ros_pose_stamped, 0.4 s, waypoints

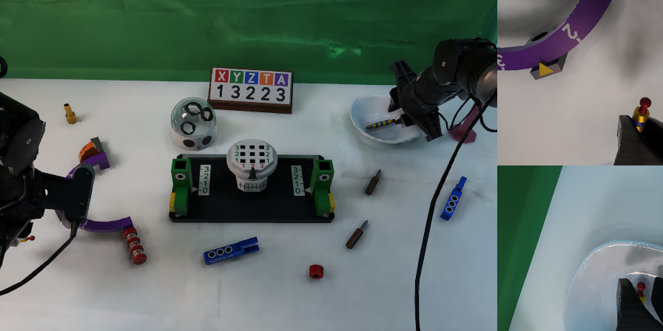R 605 -256 35, 51 2 -86, -79 -40 -47, 20. L 314 333 52, 3 32 -95, -99 -8 -6, 8. Camera 17 30 537, 67 -1 -75, 1 -100 3
right_pose: {position: {x: 0.6054, y: -0.2561, z: 0.0346}, orientation: {x: -0.808, y: 0.527, z: -0.215, w: 0.151}}
right_gripper: {position: 0.0201}
left_pose: {position: {x: 0.3144, y: 0.3330, z: 0.0519}, orientation: {x: -0.729, y: 0.665, z: 0.095, w: 0.130}}
left_gripper: {position: 0.0082}

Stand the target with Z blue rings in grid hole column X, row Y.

right_pose: {position: {x: 0.5934, y: -0.2406, z: 0.0880}, orientation: {x: -0.832, y: 0.485, z: -0.217, w: 0.159}}
right_gripper: {position: 0.0211}
left_pose: {position: {x: 0.3908, y: 0.2408, z: 0.1072}, orientation: {x: -0.785, y: 0.587, z: -0.126, w: 0.154}}
left_gripper: {position: 0.0000}
